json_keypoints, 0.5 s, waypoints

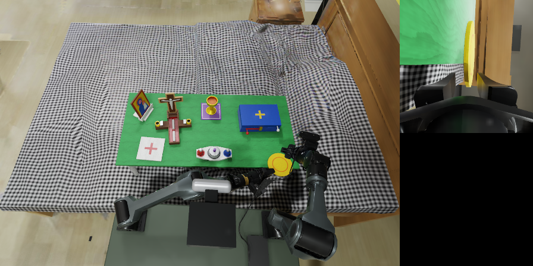R 268 -381 459, 51 -15 -85, 28 96 0, 66. L 244 -317 271, 35 -92 -15, 5 -14 99, 33. Camera -138 21 1347, 47 1 -88, 5 -100 2
{"right": {"points": [207.1, -364.0, 560.5, 256.2, -422.5, 458.5, 279.9, -340.4, 458.6]}, "left": {"points": [201.1, -206.1, 289.3, 245.0, -320.6, 297.5, 242.3, -313.2, 245.5]}}

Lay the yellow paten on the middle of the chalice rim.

{"right": {"points": [206.5, -363.4, 561.0, 256.0, -421.8, 459.1, 279.8, -339.4, 459.5]}, "left": {"points": [205.6, -217.9, 286.8, 249.5, -332.2, 295.1, 247.0, -325.2, 243.9]}}
